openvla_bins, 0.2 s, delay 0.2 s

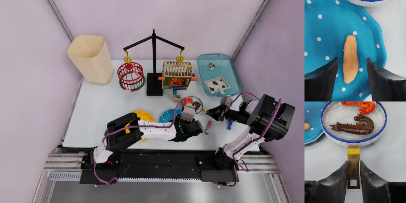R 335 62 876, -83 -27 49, 50 -75 43, 17. L 176 142 859, 28 -24 93, 94 26 -21, 45. Camera 849, -3 -51 -86

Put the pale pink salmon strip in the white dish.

128 128 128 128 128 128 0 128 128 128 127 128 128 136
